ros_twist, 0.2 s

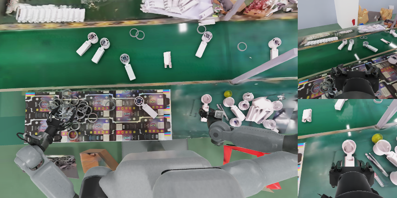R 275 -309 32, 42 -6 -90, -15 -99 0, 60. L 294 457 213, 75 -29 -59, -37 -93 -1, 89. Camera 199 36 1237, 13 0 -99, -5 -100 0

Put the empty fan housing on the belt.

right_twist: {linear: {x: -0.001, y: 0.001, z: -0.030}, angular: {x: 0.00, y: 0.00, z: 0.00}}
right_gripper: {position: 0.056}
left_twist: {linear: {x: 0.000, y: 0.000, z: 0.000}, angular: {x: 0.00, y: 0.00, z: 0.00}}
left_gripper: {position: 0.089}
